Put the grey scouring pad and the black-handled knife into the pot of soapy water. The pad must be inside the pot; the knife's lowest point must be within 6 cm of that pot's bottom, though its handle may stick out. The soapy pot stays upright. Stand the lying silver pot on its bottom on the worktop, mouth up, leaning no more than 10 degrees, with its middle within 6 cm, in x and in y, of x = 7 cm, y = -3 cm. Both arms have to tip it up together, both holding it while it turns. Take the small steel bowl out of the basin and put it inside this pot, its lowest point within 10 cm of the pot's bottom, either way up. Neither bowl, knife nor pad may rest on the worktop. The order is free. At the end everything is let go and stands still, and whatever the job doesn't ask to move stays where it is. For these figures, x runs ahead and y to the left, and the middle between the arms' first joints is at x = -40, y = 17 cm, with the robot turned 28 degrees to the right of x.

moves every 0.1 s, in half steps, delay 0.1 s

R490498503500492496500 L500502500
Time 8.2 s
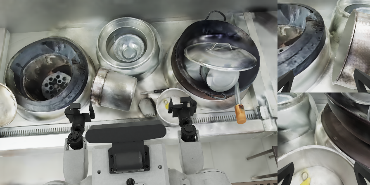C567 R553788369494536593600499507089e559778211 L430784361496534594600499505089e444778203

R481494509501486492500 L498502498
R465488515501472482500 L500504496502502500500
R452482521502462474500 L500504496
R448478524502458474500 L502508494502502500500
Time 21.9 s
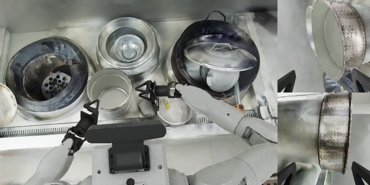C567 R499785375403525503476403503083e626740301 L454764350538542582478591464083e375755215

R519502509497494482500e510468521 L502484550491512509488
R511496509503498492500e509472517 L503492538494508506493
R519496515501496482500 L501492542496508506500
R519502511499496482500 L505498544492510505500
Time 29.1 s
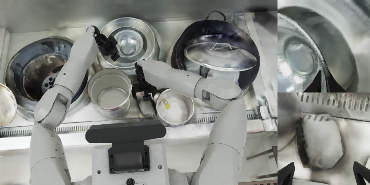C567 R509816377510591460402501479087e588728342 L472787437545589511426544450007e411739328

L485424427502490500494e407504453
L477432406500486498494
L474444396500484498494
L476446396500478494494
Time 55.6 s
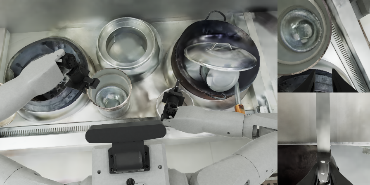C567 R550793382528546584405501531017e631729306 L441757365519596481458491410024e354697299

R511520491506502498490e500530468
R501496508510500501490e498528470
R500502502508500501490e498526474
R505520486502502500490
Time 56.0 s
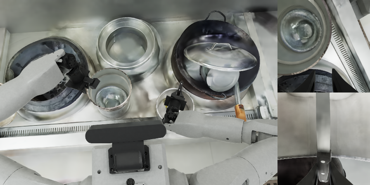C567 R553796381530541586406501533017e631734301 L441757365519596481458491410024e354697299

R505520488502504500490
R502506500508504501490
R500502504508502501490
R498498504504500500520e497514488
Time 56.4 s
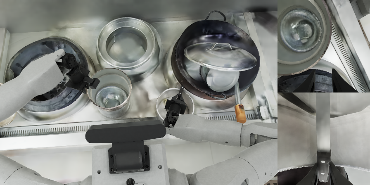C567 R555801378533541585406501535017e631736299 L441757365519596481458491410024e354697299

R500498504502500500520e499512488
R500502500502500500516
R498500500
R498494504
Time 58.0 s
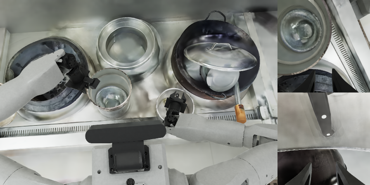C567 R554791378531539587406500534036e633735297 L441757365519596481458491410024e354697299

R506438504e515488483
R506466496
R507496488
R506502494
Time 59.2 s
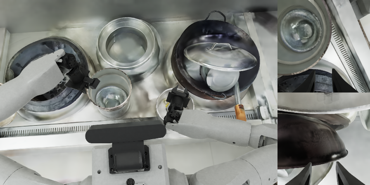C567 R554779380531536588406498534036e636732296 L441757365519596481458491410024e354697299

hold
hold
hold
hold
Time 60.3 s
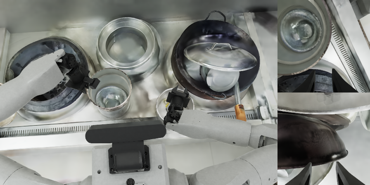C567 R554779380531536588406498534036e636732296 L441757365519596481458491410024e354697299

done
